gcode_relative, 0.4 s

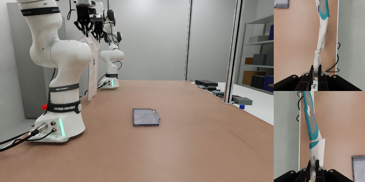R -49 -92 486, 3 13 -99, 100 3 3, 12. L -63 250 482, 2 -26 -96, -100 -5 -1, 12. Camera 331 -1159 340, -4 98 -21, 100 4 0

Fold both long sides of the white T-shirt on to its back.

T1 G91 G1 X-22.6 Y-4.9 Z0.3 A0.2 B0.1 C-0.6 S0.0
T2 G91 G1 X-19.5 Y-4.6 Z-0.1 A0.5 B0.0 C-0.4 S0.1
